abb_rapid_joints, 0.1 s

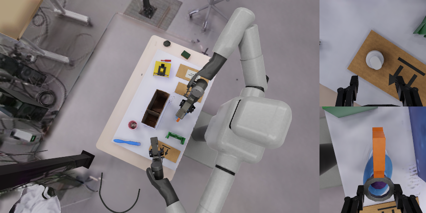R joints 128 33 -127 -132 110 45 -3, 243 -37 211, 3 28 -96, 99 -16 -1, 43. L joints -66 87 95 -121 -48 41 -25, 302 267 77, 18 -29 -94, -85 -52 0, 55. Camera 313 192 1240, 8 -17 -98, -91 -42 0
T_ROB_R: MoveAbsJ [128.2,33.4,-126.8,-131.6,109.7,44.5,-2.9], vmax, fine, tool0;
T_ROB_R: g_MoveTo 42.8;
T_ROB_L: MoveAbsJ [-65.7,86.6,95.3,-121.4,-47.6,40.9,-24.7], vmax, fine, tool0;
T_ROB_L: g_MoveTo 54.9;

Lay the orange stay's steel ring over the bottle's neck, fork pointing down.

T_ROB_R: MoveAbsJ [127.5,33.1,-127.2,-131.6,109.3,44.1,-3.4], vmax, fine, tool0;
T_ROB_R: g_MoveTo 0.0;
T_ROB_L: g_MoveTo 55.9;
